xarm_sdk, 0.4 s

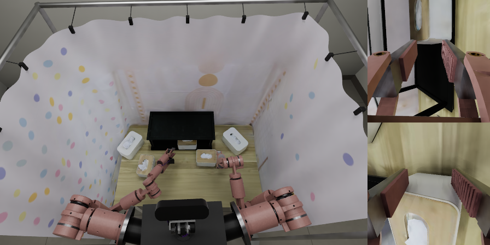R 398 -245 60, 40 -5 -91, -91 7 -41, 53. L 432 57 140, 72 -37 -58, -62 4 -79, 31. Camera -85 -11 1402, 50 -1 -86, -4 -100 -1
right.set_servo_cartesian([398.0, -245.3, 60.4, -156.0, -1.0, -95.1])
right.set_gripper_position(549)
left.set_servo_cartesian([431.9, 56.7, 139.6, -126.6, -11.5, -108.9])
left.set_gripper_position(328)

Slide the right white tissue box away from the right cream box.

right.set_servo_cartesian([398.7, -222.0, 61.8, -156.2, 3.6, -92.8])
right.set_gripper_position(554)
left.set_servo_cartesian([433.1, 58.6, 137.3, -126.9, -11.4, -108.1])
left.set_gripper_position(320)
